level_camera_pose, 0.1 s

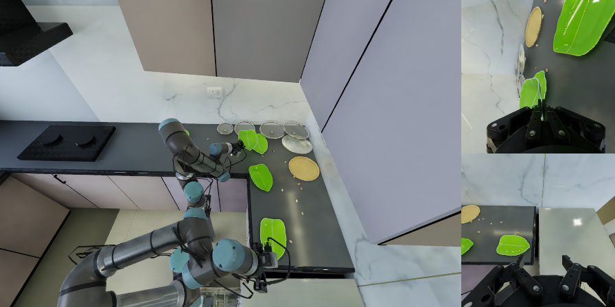R 133 809 101, 47 88 -1, -1 0 -100, 88. L 97 1027 925, 66 53 54, -41 85 -33, 4. Camera 1153, 0 77 64, 100 0 0
R533702275547588499499500400088 L524757481566553554459585467004

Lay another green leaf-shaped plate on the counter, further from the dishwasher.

L525757481566553553459585467000
